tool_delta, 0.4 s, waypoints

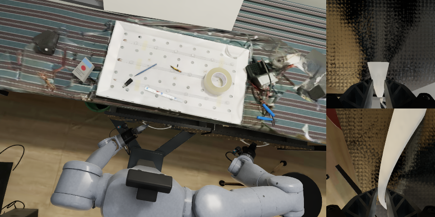R 622 1142 0, 66 58 48, 11 -70 71, 7. L 10 1149 110, 86 3 51, 2 -100 3, 11. Camera 1015, 8 98 18, 100 -8 0

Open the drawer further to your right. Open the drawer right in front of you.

R468434444501500499493 L436498451500499499489
